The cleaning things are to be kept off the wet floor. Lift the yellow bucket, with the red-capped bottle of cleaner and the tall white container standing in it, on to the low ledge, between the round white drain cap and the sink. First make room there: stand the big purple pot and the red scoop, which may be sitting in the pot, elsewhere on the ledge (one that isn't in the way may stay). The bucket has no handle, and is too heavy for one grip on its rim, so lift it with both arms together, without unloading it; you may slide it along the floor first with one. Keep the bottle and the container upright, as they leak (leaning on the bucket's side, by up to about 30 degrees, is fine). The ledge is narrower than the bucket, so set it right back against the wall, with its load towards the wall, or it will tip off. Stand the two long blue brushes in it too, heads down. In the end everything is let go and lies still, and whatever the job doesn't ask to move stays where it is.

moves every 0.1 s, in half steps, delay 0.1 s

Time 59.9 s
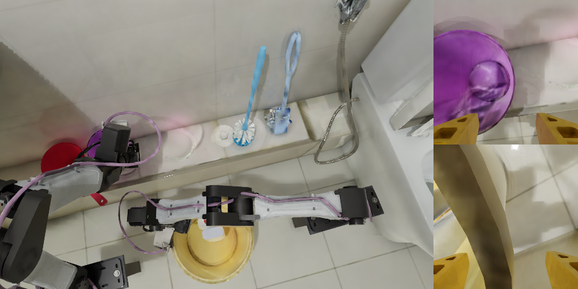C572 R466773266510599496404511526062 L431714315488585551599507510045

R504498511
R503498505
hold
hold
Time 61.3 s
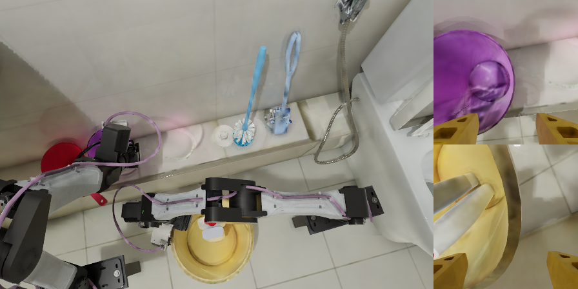C572 R472756268515599497406515530066 L431714315488585551599507510045

R495438503501536513500
R487448503502546519500
R503456505502554517500
R505458505502560519500
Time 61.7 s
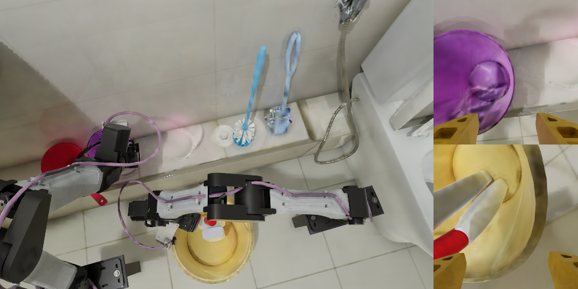C572 R478751268516599497412515546066 L431714315488585551599507510045

R497458503503562523500
R493456505503562523500
R489456504502562525500
R489456504502562525500
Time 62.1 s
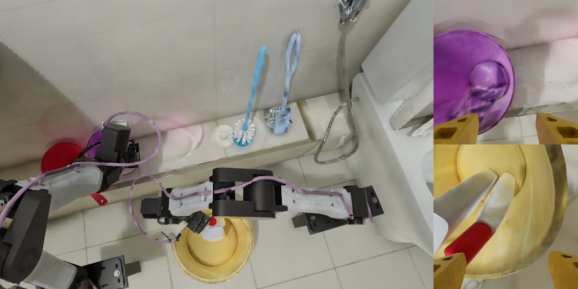C572 R484749269513599497425512566066 L431714315488585551599507510045

R493458505501564523500
R495460505501564523500
R495460505503564523500
R497462505503564523500
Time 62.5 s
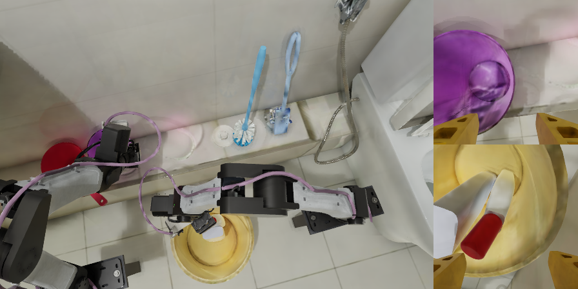C572 R490746270508600497449506586066 L431714315488585551599507510045

R497462503503564523500
R497464503503564523500
R499468504503564523500 L511502480496502499521
R499470504503564523500 L520504459493504496521
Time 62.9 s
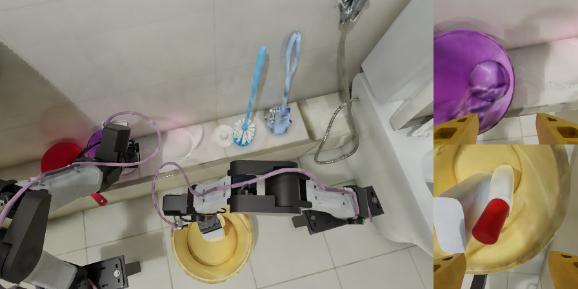C572 R496744270505600498471504596066 L431714315488586551599507510049

R502474502503562523500 L531508435487506495512
R502476498503562523500 L539512421483506492500
R503480497503562523500 L542520413481506492500
R503482497503564523500 L540526406479506491500
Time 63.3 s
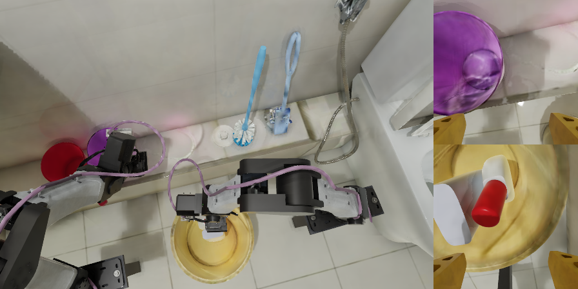C572 R504744270502600499502501600066 L437714305493588547600505505066

R504486493503564523500 L538532406477504491500
R505486489503562523500 L537534408477504491500
R506490485502562525500 L536538414479502491500
R504492482502562525500 L536540414479502491500
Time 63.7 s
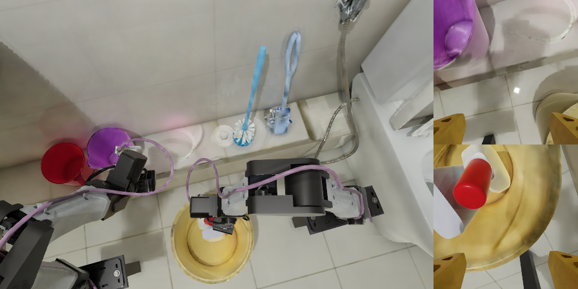C572 R510745269500600501527499596066 L442718294497591541600503501066

R504494482502562525500 L536544416479502491500
R504494482501562525500 L535548420481502492500
R504494484500564527500 L534554424481502492500
R506496485502564527500 L531562425479500491500
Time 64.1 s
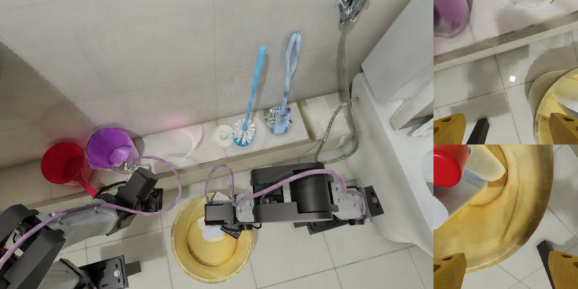C572 R519747267498600503552499585066 L448724281502594533600499496066

R504496484502564527500 L531566427481500492500
R504498484502564527500 L532566431481500492500
R504498484502564527500 L534566434483500492500
R504498484502564527500 L533564436484500490500
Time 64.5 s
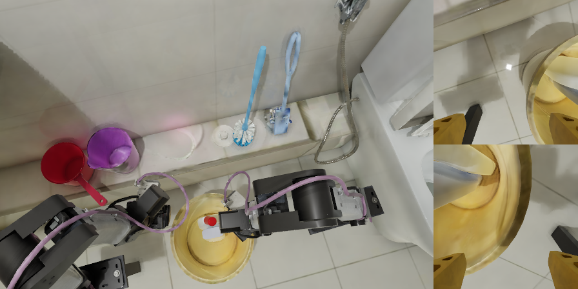C572 R527749264496600506576500565066 L453735269506597524600496493066

R490494490501548523500 L522546456490498491500
R490496491501546523500 L520542459489498493500
R491498494501542521500 L519538463489498493500
R504500493502540517500 L518542457489500495500
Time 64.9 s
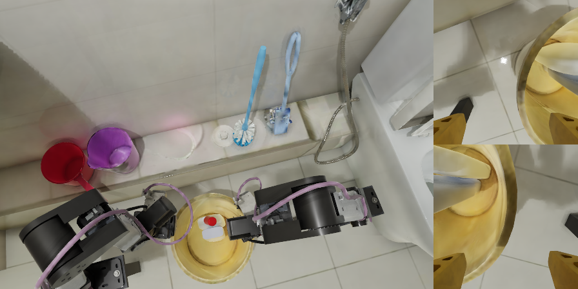C572 R530749262492599507588504548066 L457741263510598520599492492066

R501500494501532515500 L510534463488498497500
R497502497501528513500 L509528469490498498500
R496502499501522513500 L506526473492498498500
R498502500504518511500 L502526472492498500500
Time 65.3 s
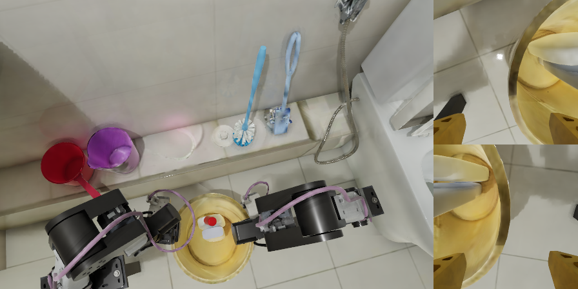C572 R532750261490599508593507536066 L460745259512598517599489491066

R500502500504516509500 L500526471491500502500
R498502500504514509500 L499524475491498502500
R498500500504514509500 L498524475491500502500
R502500500502514509500 L499524475491500502500
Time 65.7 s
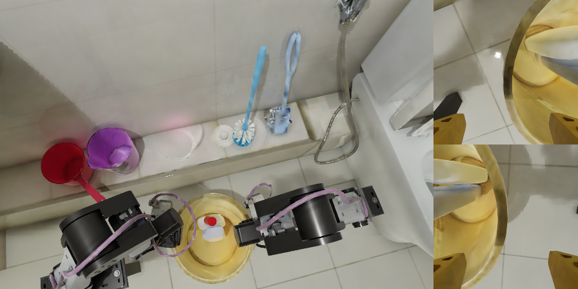C572 R533750261489599509595508531066 L461747257513598516599488491066

R500500502503512507500 L497522477491500502500
R497500503503510507500 L496518481491498502500
R495500503505506507500 L493514484493498503500
R495500503505506507500 L491512486493498505500
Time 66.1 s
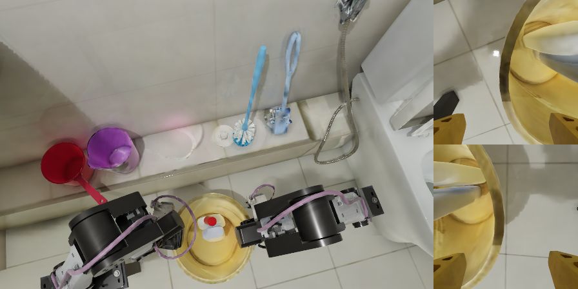C572 R534750260489599509596508528066 L462748256515598515599487491066

R495500503505504507500 L489512485493500505500
R495500503503504505500 L487512485492500506500
R493498503503504505500 L487512485492500506500
R495498503503504505500 L487512485494500507500
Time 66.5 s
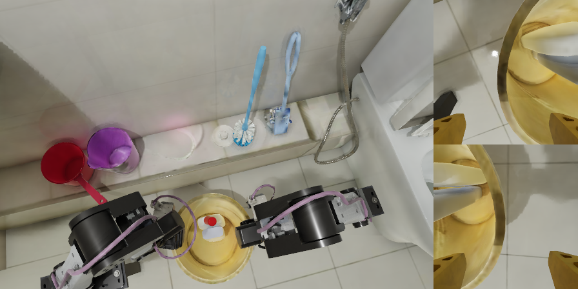C572 R533750260489599509596509527066 L463748256515598515599486491066

R497498503503504505500 L487512485494500507500
R497498503503502505500 L485512484494500507500
R497498503503502505500 L485512486494500507500
R495498503503502505500 L485512486494500507500
R495498503503502505500 L485512486494500507500
R495498503503502505500 L485512486494500507500
R493518505503502505500 L488532489494500507500
R488540508503502505500 L494552492494500507500
R483560511503502505500 L500568500495500503500
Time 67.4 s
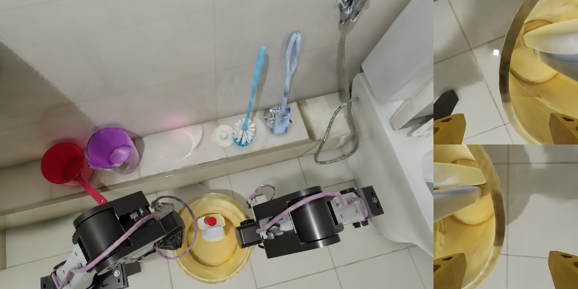C572 R534753261490599509596507527066 L461752255512598513599489491066

R473564510502502509500 L510568509
R466542507501502513500 L514546509
R464536506501500513500 L514540509
R464530504501500513500 L512536511
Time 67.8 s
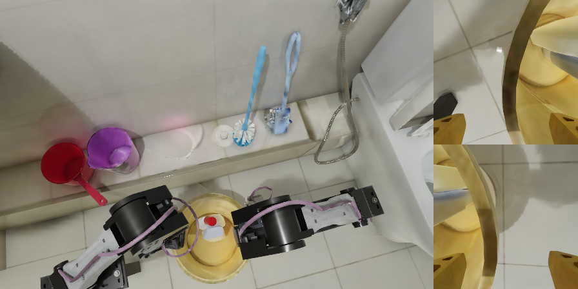C572 R532762261489599509596508526066 L464761256513598512599488491066

R475536509502500509500 L505540505
R484530509503500507500 L498534502
R484524509503500507500 L500528502
R482518506503500507500 L500524502
